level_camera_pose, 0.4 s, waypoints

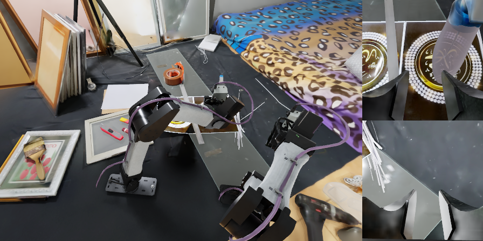R 384 593 344, 32 72 61, 88 0 -47, 33. L 147 604 552, -6 34 94, 100 2 5, 48. Camera 722, 0 79 61, 100 0 0
R596648336532572561588500453033 L537651388494534594600502505048

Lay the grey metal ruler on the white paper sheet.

L514663407485572568598501521048
